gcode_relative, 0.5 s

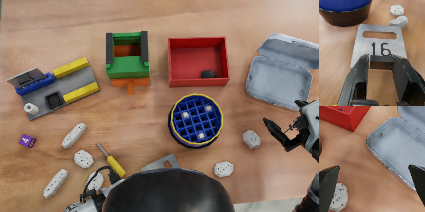R 239 -270 92, 72 34 -60, 42 -91 -2, 82. L 99 43 42, 35 -83 -43, -91 -40 4, 26. Camera 113 16 689, 25 -1 -97, -4 -100 0

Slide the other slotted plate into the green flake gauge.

T1 G91 G1 X0.0 Y0.0 Z0.0 A0.0 B0.0 C0.0 S81.8
T2 G91 G1 X34.6 Y13.0 Z46.5 A-11.0 B-1.0 C11.2 S0.0
